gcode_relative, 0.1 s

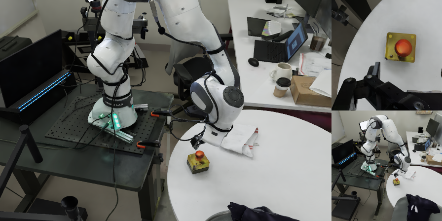R 111 397 175, -27 -21 -94, -59 81 -1, 84. Camera 874 427 984, -74 -19 -64, -23 97 -1

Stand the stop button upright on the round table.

M2
